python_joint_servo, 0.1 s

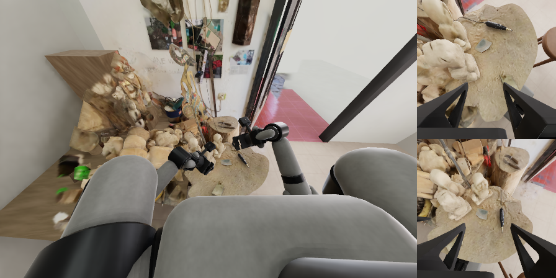R joints 5 19 -7 -140 38 90 19, 487 -120 248, 55 20 -81, 34 -94 0, 89. L joints 10 43 -24 -144 9 70 -22, 403 60 164, 33 -46 -82, -76 -65 6, 69. Torso joints 630. Base. Camera 63 60 709, 70 -1 -72, -1 -100 0
right.servo_j([0.096, 0.332, -0.125, -2.451, 0.662, 1.563, 0.337])
right.gripper.move(0.089)
left.servo_j([0.178, 0.743, -0.411, -2.521, 0.160, 1.222, -0.382])
left.gripper.move(0.069)
torso.move(0.630)
base.move(0.000, 0.000, 0.000)

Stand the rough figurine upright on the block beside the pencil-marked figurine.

left.servo_j([-0.023, 0.842, -0.421, -2.418, 0.217, 1.136, -0.523])
left.gripper.move(0.070)
base.move(0.000, 0.000, -0.001)
